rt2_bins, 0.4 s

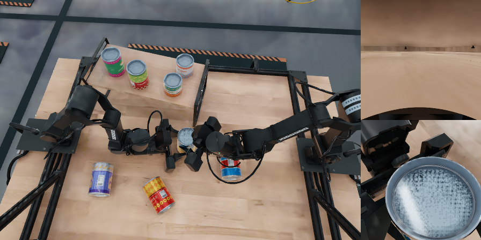R 9 6 75, 35 76 -54, 91 -42 -1, 67. L 8 7 32, 22 -95 -21, 97 23 -1, 67. Camera -283 20 810, 45 2 -89, 7 -100 2

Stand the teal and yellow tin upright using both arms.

0 128 128 129 127 128 128 0 128 128 128 128 128 128 0
